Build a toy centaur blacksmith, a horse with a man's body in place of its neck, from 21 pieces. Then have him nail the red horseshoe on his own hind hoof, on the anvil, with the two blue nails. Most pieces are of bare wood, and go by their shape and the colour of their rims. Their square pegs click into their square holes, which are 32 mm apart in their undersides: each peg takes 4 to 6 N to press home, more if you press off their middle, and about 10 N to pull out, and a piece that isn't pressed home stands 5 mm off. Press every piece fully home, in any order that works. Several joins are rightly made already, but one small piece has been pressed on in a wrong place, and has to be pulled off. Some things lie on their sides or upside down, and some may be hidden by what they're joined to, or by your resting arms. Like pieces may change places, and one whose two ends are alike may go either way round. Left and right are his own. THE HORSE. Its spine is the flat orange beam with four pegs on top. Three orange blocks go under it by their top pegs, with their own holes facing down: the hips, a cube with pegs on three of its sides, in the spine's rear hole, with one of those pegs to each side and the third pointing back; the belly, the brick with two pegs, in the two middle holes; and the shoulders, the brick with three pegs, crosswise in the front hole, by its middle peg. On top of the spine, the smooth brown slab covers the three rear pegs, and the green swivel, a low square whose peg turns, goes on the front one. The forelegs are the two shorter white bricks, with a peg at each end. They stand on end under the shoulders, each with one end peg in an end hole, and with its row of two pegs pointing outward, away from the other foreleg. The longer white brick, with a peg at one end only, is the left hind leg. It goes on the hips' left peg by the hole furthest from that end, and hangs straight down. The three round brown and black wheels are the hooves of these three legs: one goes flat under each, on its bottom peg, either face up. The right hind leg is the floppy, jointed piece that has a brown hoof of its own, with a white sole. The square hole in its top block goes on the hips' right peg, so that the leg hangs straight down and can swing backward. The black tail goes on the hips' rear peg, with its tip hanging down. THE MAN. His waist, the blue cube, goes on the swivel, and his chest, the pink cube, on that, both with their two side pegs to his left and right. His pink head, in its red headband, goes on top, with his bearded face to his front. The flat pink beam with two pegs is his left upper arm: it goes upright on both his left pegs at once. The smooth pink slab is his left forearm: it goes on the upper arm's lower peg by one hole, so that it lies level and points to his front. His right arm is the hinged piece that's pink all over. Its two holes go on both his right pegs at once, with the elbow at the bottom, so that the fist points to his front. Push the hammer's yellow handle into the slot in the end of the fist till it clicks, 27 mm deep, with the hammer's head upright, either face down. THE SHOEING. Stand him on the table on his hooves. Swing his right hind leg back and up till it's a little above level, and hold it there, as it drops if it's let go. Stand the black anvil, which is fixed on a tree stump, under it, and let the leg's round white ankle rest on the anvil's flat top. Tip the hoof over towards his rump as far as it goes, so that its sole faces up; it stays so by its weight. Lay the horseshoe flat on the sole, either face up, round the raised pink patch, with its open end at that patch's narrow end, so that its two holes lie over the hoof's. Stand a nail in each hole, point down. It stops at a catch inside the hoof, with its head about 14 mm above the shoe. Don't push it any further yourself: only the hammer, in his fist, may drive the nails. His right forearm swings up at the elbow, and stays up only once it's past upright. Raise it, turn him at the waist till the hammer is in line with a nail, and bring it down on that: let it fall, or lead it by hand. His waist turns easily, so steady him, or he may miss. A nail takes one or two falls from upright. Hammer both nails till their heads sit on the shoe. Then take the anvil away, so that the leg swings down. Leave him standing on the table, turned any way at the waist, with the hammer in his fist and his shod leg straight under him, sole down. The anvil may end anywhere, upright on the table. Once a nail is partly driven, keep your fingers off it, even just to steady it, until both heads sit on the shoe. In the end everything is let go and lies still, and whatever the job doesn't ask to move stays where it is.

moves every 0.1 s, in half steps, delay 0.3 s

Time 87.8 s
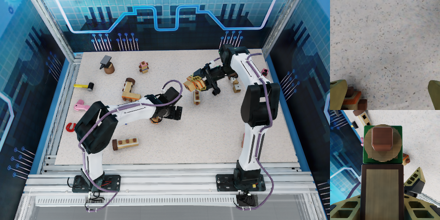C561 R526693390416554492551573454031 L500722374511588547598500478091

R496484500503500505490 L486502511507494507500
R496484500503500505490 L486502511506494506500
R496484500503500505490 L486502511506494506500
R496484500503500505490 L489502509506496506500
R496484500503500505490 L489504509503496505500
